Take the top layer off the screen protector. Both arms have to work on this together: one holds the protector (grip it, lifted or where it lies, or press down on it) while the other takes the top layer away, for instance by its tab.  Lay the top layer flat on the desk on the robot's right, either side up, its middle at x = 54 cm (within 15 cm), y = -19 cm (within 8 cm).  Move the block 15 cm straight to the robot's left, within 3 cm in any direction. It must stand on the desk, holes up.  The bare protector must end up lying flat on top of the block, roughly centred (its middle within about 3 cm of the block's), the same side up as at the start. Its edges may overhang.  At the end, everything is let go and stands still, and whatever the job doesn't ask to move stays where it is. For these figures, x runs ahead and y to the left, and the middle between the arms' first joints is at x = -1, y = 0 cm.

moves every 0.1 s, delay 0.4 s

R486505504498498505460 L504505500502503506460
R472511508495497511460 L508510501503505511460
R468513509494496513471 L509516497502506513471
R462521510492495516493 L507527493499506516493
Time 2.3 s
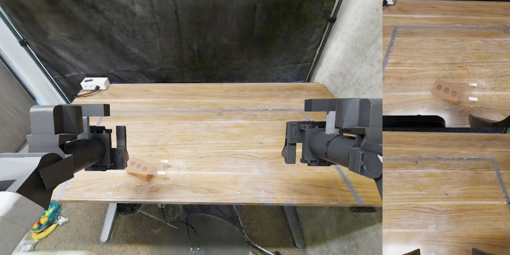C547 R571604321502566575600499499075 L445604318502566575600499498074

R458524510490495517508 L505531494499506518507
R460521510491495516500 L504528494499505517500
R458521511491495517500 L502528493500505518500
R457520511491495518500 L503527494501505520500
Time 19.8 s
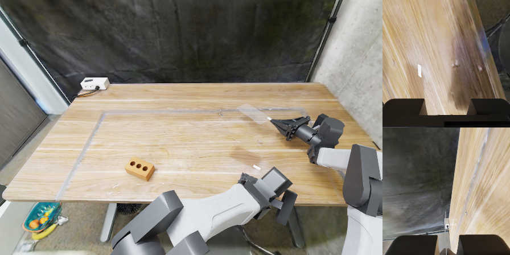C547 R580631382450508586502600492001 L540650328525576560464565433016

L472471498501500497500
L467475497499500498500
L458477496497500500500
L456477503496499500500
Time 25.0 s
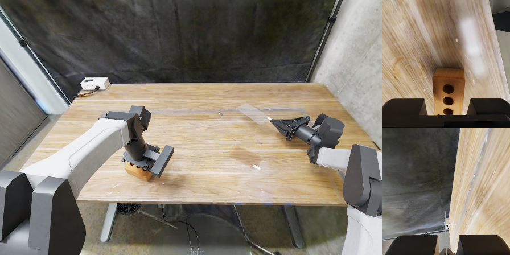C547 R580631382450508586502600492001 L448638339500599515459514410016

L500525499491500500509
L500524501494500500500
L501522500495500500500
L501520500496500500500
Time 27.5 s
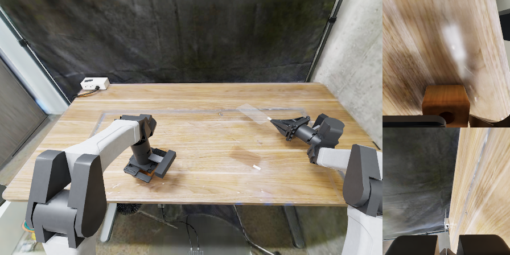C547 R580631382450508586502600492001 L447653339499600498459498409073

R471500492500496500500 L500500500500500500472
R469501491500496500500 L500500500500500500485
R460501487499494501500 L500500500500500500492
R457495486501494500500 L500500500500500500492
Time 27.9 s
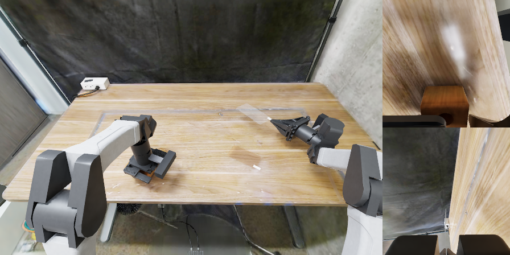C547 R580631382450508586502600492001 L447653339499600497459497409067

R466491487501495500500 L500500500500500500492
R464489487502495500500 L499496500
R463488486502495500500 L498492500
R468490487501496501500 L497491500
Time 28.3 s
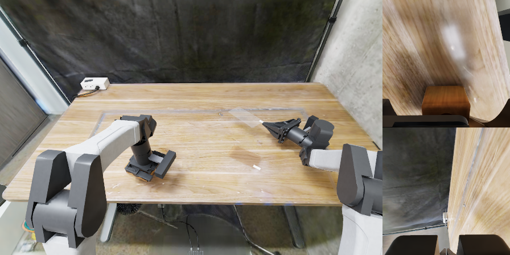C547 R570634380446509583503600491001 L447653339499600497459497409054

R464491486501495501500 L489485502501498500490
R462491485501495501500 L481480502501497500490
R467491486500496501500 L481479504502496500490
R466491486500495501500 L473480510505494500490
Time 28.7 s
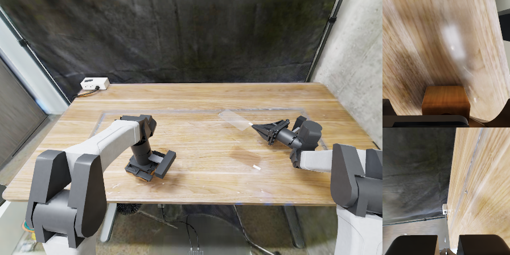C547 R559634377440509580503600492001 L447653339499600497459497409054

R466490486501495501500 L467480512506491500490
R468490487501496501500 L464482511506490500490
R465491486501495501500 L460483511505489500490
R464491485501495501500 L460484510505489500490
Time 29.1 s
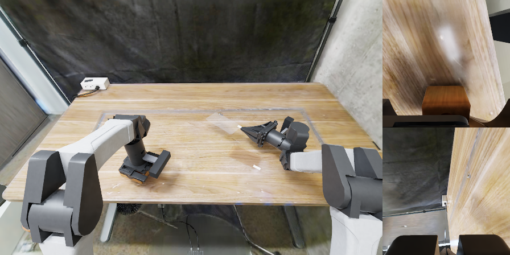C547 R547635374435509576504600492001 L442653336499600493463493407054

R467491485500496501500 L464486511504490501490
R466491485500496501500 L462490509503490501490
R465491485501495501500 L461492508503489501490
R468491486501496501500 L462491508503489501490
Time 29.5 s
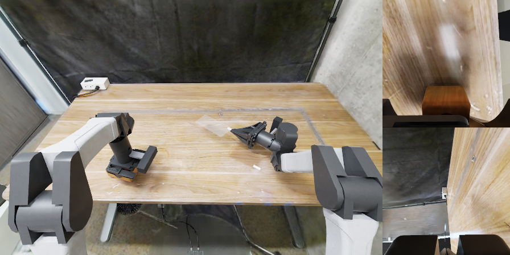C547 R536635371431508571504600493001 L430651337500600495474495404054

R466492485500495501500 L471493508503492501490
R467493486500496501500 L482496508503495501490
R469492486500496501500 L489498508503496501490
R480493489 L494496508503498501490
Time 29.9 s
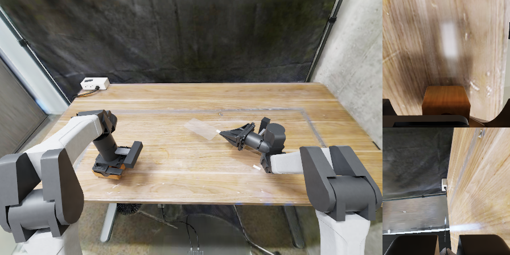C547 R525635368426508567505600493001 L417650337501600495486496401054

R484492491500498502500 L495496508503498501490
R486493492 L495496508504498501490
R487493493500499501500 L495498508504498501490
R486495492 L496499506503498501490
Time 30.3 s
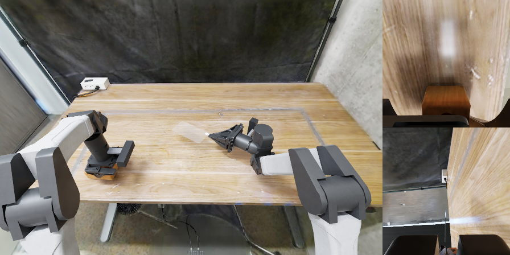C547 R514635365422508562505600494001 L411652337501600494491494401054

R487495492500498501500 L497500503
R489495493 L498501502
R490495494 L498502501
R490495495500499501500 L498503500
